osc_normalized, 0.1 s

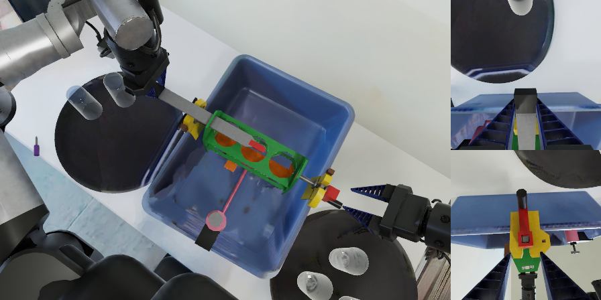R 430 -162 194, -8 74 -67, -100 -8 2, 44. L 388 361 218, -1 0 -100, 100 6 -1, 30. Camera 190 22 935, 23 16 -96, 57 -82 0

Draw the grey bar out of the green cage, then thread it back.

[0.000, 0.000, 0.000, 0.000, 0.000, 0.000, 0.13, -0.006, 0.049, 0.000, 0.002, 0.002, 0.010, 1.00]
